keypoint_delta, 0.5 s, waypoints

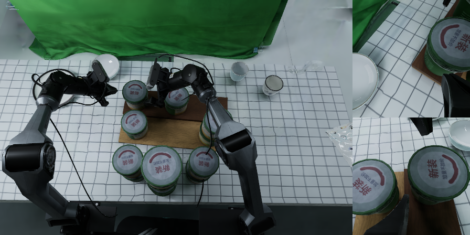R -85 809 437, -71 70 10, 14 -1 99, 97. L -221 804 433, 58 75 31, 48 0 -88, 0. Camera 938, 2 93 38, 100 -2 0

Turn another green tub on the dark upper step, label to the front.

R506489499502502493502503502 L500490497499502500498501500
